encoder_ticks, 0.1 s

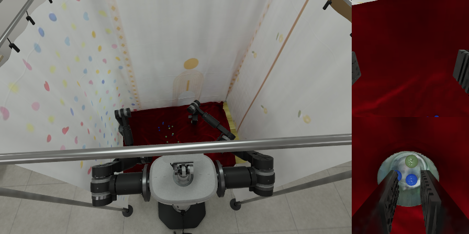R joints -53 102 -135 65 19 -99 146, 592 -152 43, 0 1 -100, 98 -18 0, 19. L joints -115 -108 88 -105 22 128 -79, 490 421 122, 1 0 -100, 100 -4 1, 80. Camera -165 23 1429, 51 -1 -86, -5 -100 -2
1444,3203,511,2785,2259,927,3713,19,737,820,3046,853,2296,3502,1148,80

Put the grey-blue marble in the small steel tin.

1444,3203,511,2785,2259,927,3713,27,734,823,3044,857,2295,3501,1149,80
